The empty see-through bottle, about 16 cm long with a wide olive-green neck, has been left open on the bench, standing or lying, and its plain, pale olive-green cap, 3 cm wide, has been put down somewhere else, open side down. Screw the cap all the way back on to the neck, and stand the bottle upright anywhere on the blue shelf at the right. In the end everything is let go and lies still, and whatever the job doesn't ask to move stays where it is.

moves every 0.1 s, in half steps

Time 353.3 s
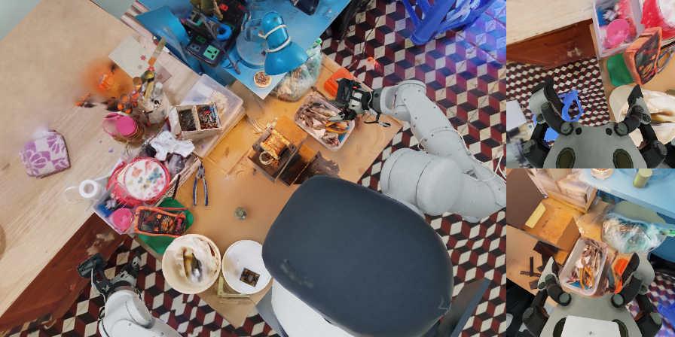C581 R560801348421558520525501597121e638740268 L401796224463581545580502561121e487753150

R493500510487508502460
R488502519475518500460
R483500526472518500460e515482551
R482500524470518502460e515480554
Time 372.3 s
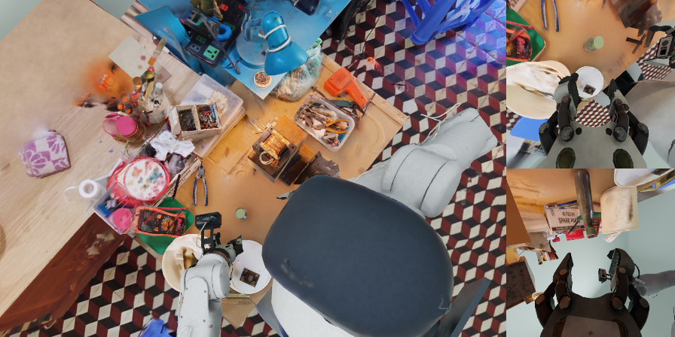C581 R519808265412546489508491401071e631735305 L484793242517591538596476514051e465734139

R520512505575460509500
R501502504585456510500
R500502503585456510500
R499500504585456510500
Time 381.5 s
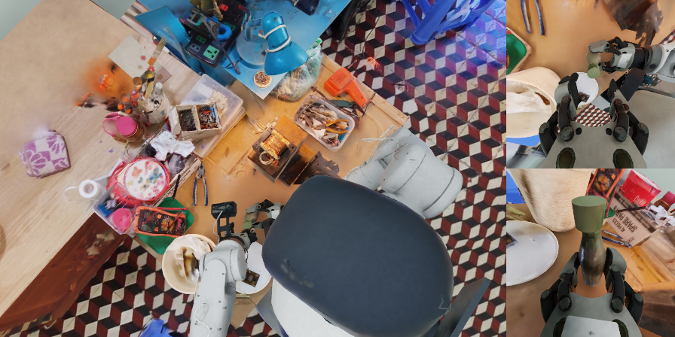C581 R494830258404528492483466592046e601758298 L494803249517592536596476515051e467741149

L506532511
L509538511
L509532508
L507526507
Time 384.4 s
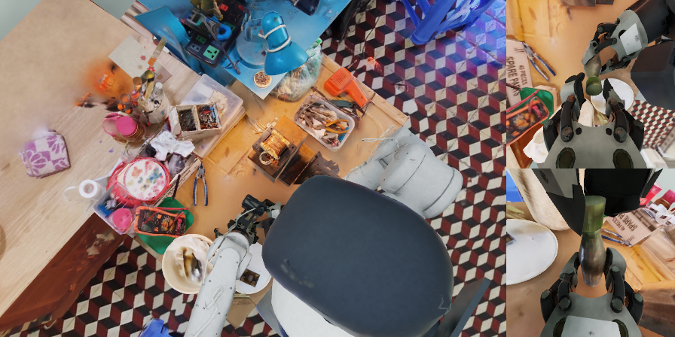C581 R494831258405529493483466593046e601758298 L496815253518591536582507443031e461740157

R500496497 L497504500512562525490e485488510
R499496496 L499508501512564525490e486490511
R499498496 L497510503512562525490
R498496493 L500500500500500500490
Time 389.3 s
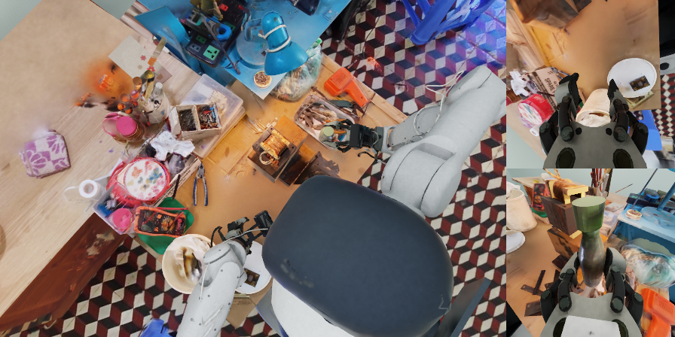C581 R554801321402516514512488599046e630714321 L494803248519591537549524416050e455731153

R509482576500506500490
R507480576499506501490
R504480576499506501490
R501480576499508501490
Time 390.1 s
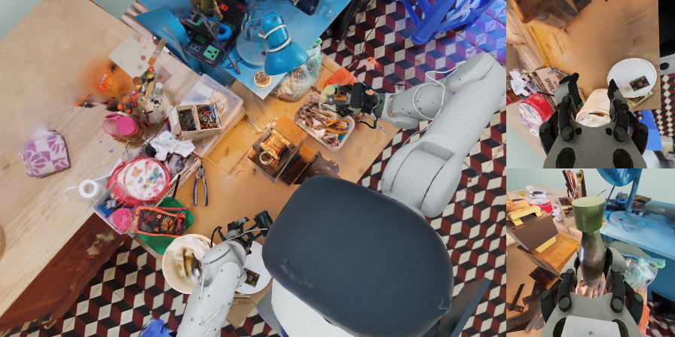C581 R553792351403513522522495597046e627707326 L494803248519591537549524416050e455731153

R490478577499508501490
R490478577499506501490
R487476577499506501490
R484476577500508503490
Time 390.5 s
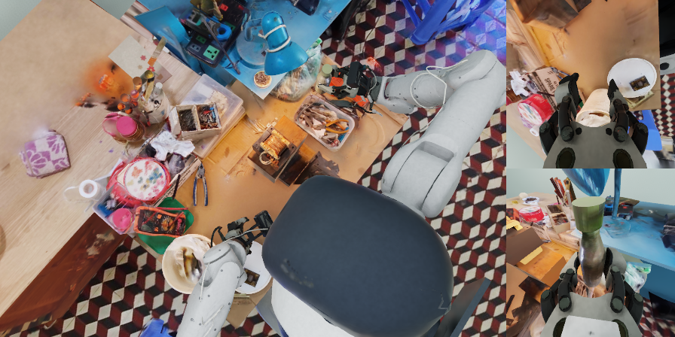C581 R551788364404511526526499597046e626706327 L494803248519591537549524416050e455731153

R483476575500508503490
R481478574499510501490
R480476575499510501490
R478476574499508504490e506522491
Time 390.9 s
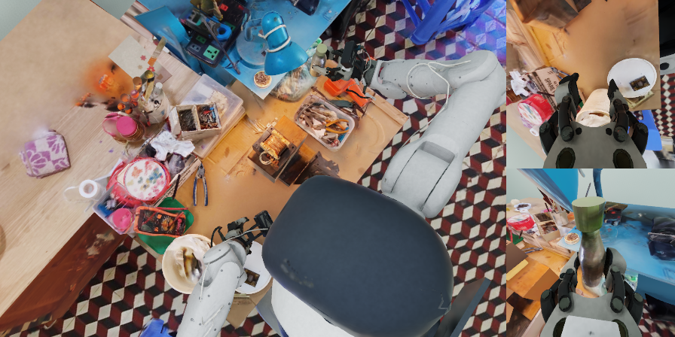C581 R546783378405510530530501595046e626708327 L494803248519591537549524416050e455731153

R480476575499510504490e506528489
R484480574499512504490
R484480571499510504490
R480478572501510504490
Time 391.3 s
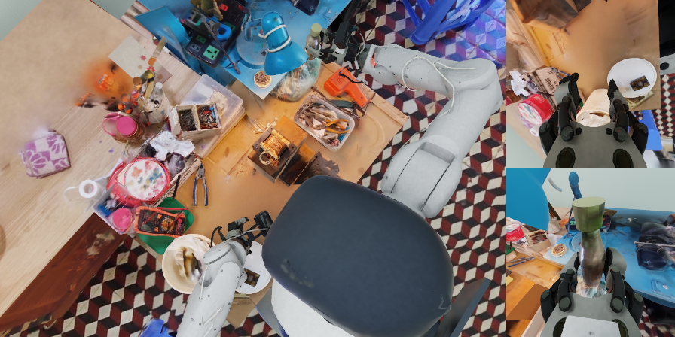C581 R542780391407508535536504593046e626714325 L494803248519591537549524416050e455731153

R478478574501510504490
R486486548500508503490
R488490544504506501490
R488496547504506499490
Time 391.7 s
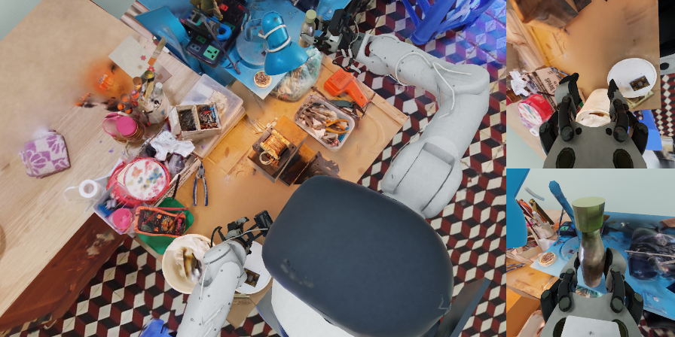C581 R538778401408507539539503592046e623720325 L494803248519591537549524416050e455731153

R486492548504506501490
R492492531
R495504523
R493514518
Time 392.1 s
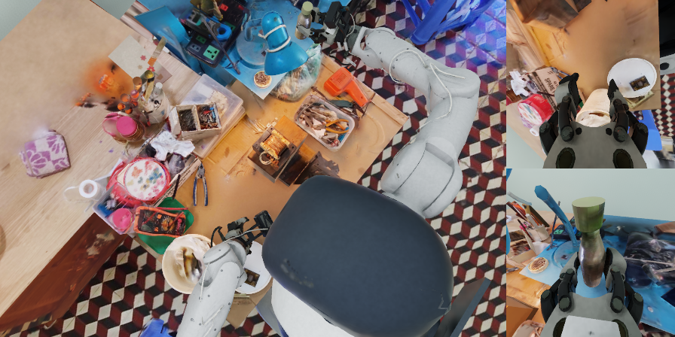C581 R535777406408506540540501592046e619725325 L494803248519591537549524416050e455731153

R493516518
R495512517
R497510514
R497510511
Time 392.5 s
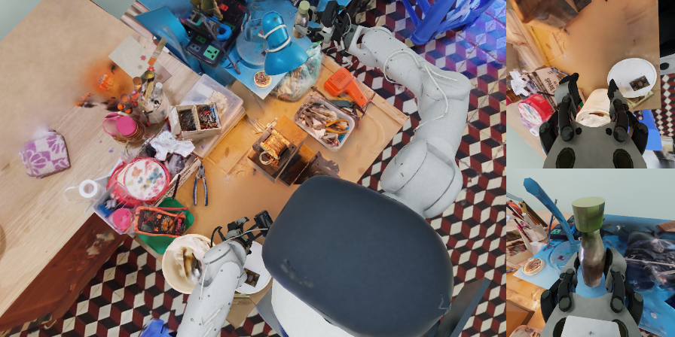C581 R534779408409505540540501592046e616728325 L494803248519591537549524416050e455731153

R497512511
R497512511
R499510510
R502506507
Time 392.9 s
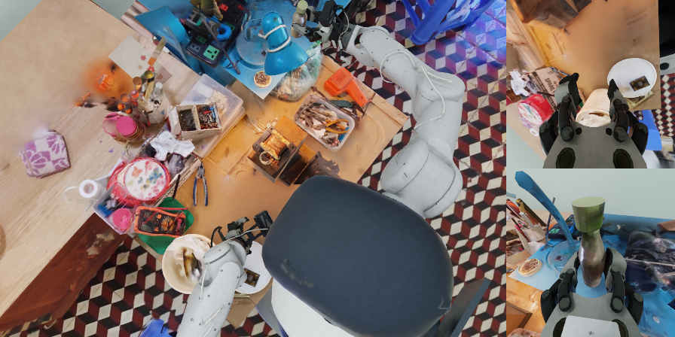C581 R533781409409505540540501592046e613731325 L494803248519591537549524416050e455731153

R503504506
R504504504
R504504504
R504504504
R504504504
R504504504
R503504503
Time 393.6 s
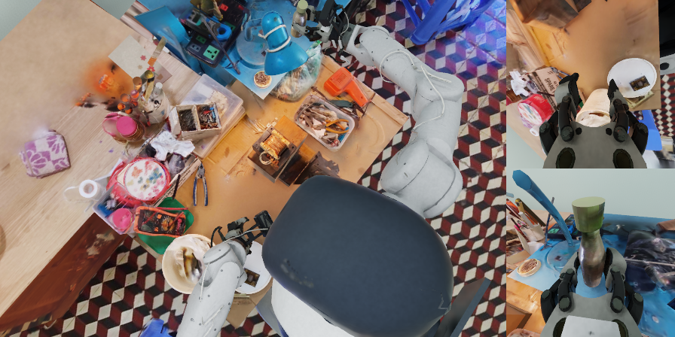C581 R533781410409506540541502591046e613731325 L494803248519591537549524416050e455731153

hold
hold
hold
R501506501
R501510501
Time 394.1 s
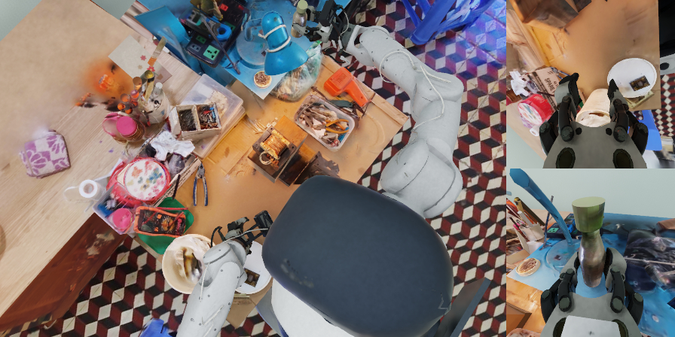C581 R533781410409506541541501591046e613731325 L494803248519591537549524416050e455731153

R501510501
R500510500
R500510500
R500512500
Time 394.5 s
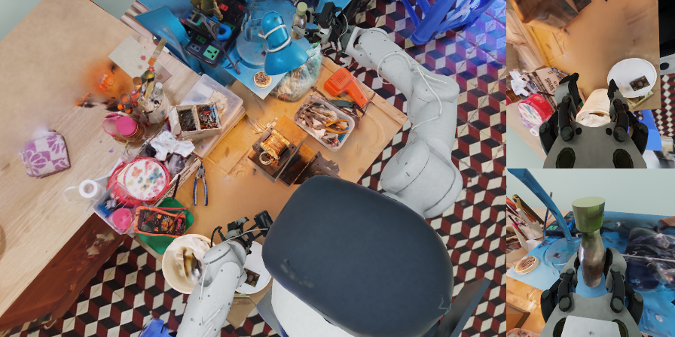C581 R533784410409506541541502591046e611733325 L494803248519591537549524416050e455731153

R501510501
R501512501
R500516500
R500500500500500500490
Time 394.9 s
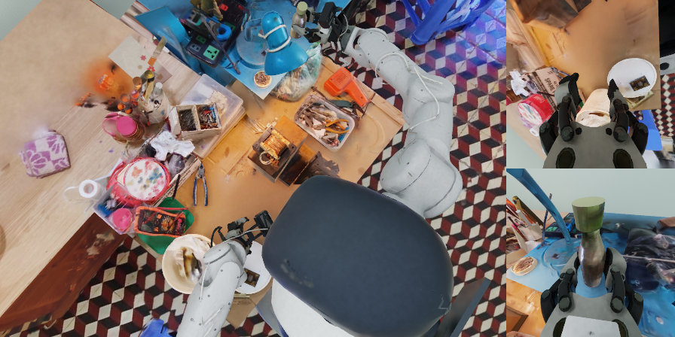C581 R533784410409504541541502591046e609734325 L494803248519591537549524416050e455731153

R500500500
hold
hold
hold
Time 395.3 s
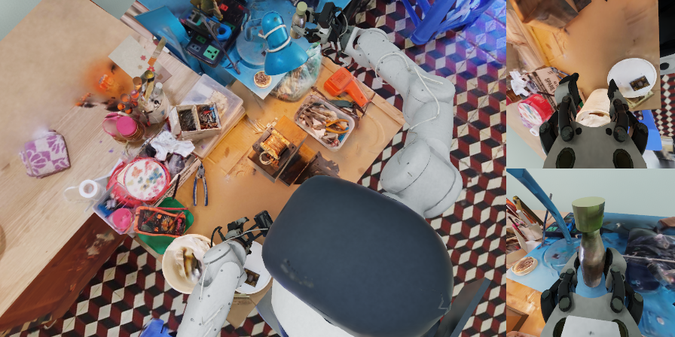C581 R533784410409504541541502591046e609734325 L494803248519591537549524416050e455731153

R501502501500500500527
R501502501500500500527
R500502500500500500522
R499500499500500500506
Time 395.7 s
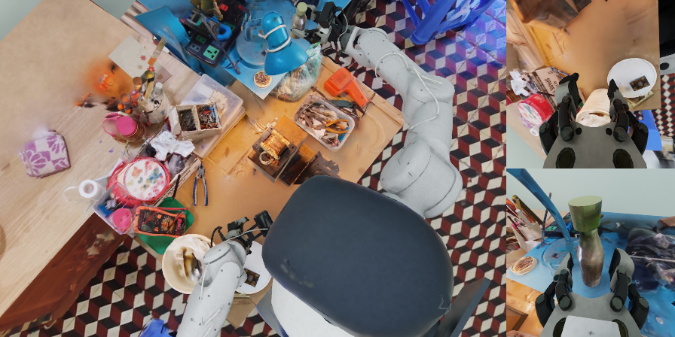C581 R533784410409505541541502591070e609734325 L494803248519591537549524416050e455731153

hold
hold
hold
R521482493
R539462483
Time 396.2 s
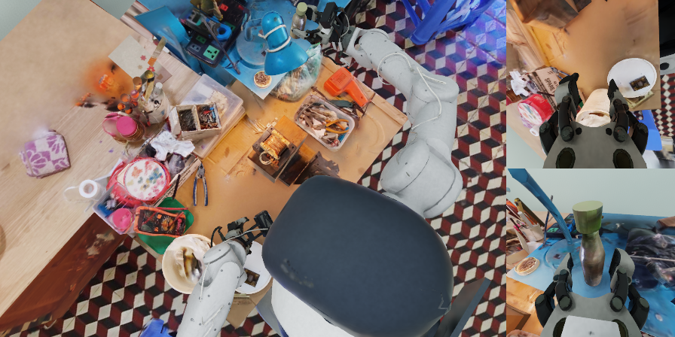C581 R535782409409504541541502591071e612731325 L494803248519591537549524416050e455731153

R551454480
R551456477
R549458475
R549458475
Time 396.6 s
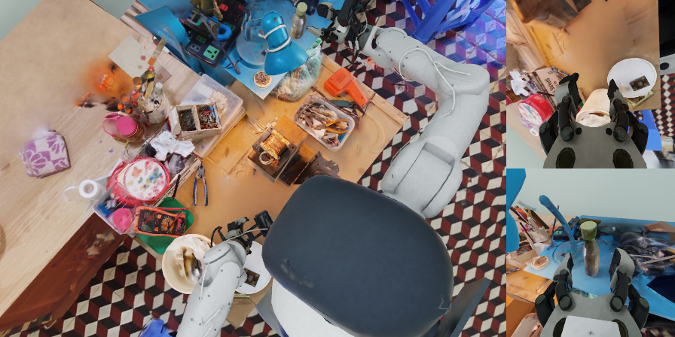C581 R545772405409503542542502591071e623718325 L494803248519591537549524416050e455731153

R528478483
R507496493
hold
hold
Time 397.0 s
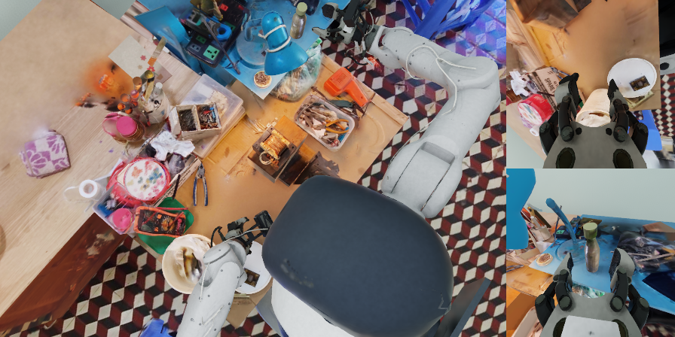C581 R547771404409505541541502591071e625712326 L494803248519591537549524416050e455731153

hold
hold
hold
hold
hold
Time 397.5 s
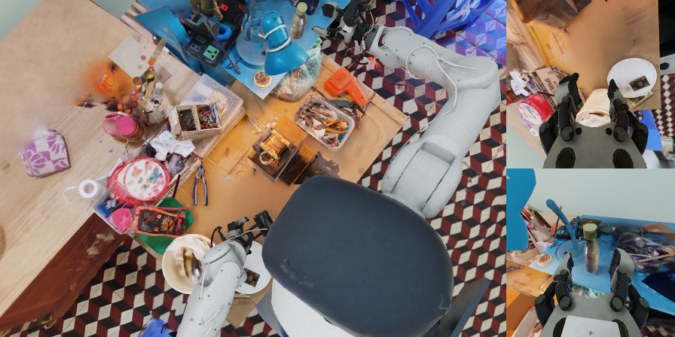C581 R547771404409505541541502591071e625712326 L494803248519591537549524416050e455731153

hold
hold
hold
hold
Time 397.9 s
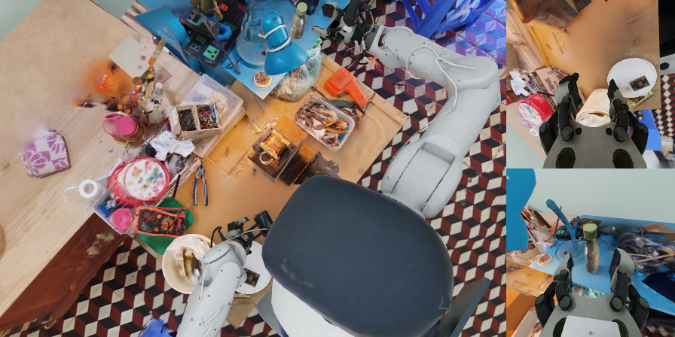C581 R547771404409505541541502591071e625712326 L494803248519591537549524416050e455731153

hold
hold
hold
hold
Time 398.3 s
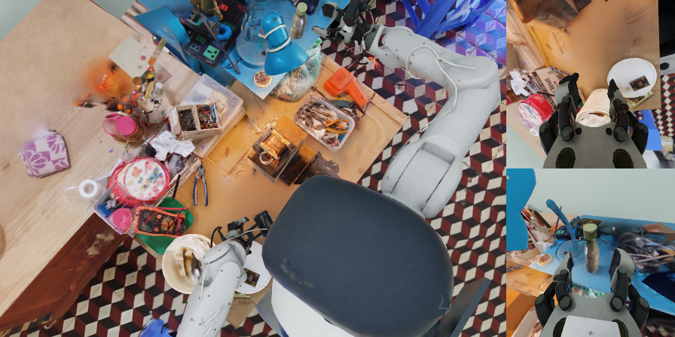C581 R547771404409505541541502591071e625712326 L494803248519591537549524416050e455731153

done
